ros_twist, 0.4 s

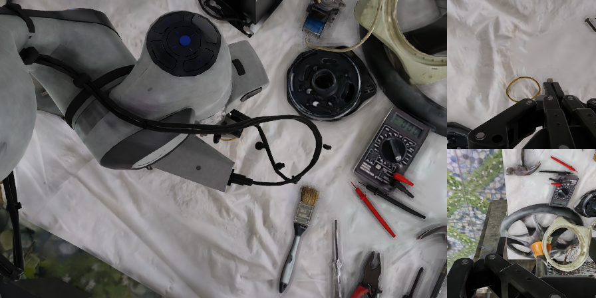R 345 -333 386, 44 0 -90, -1 100 0, 88. L 418 74 59, 2 -2 -100, -12 99 -2, 4. Camera 250 -46 886, 18 9 -98, 46 -89 0

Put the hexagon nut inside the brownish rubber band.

right_twist: {linear: {x: 0.000, y: 0.000, z: 0.000}, angular: {x: 0.00, y: 0.00, z: 0.00}}
right_gripper: {position: 0.088}
left_twist: {linear: {x: 0.049, y: -0.038, z: -0.022}, angular: {x: 0.01, y: 0.01, z: 0.50}}
left_gripper: {position: 0.000}
